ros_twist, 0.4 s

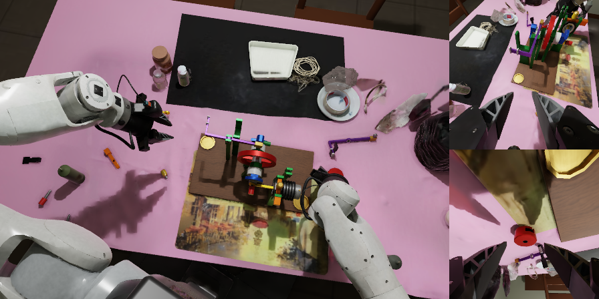R 516 -179 56, 55 -7 -83, 13 99 -1, 66. L 338 290 204, 34 -43 -84, -78 -63 0, 33. Camera 152 -5 960, 28 17 -95, 53 -85 0

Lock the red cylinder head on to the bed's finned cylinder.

right_twist: {linear: {x: 0.013, y: -0.001, z: -0.019}, angular: {x: 0.02, y: 0.03, z: -0.02}}
right_gripper: {position: 0.060}
left_twist: {linear: {x: 0.000, y: 0.000, z: 0.000}, angular: {x: 0.00, y: 0.00, z: 0.00}}
left_gripper: {position: 0.034}
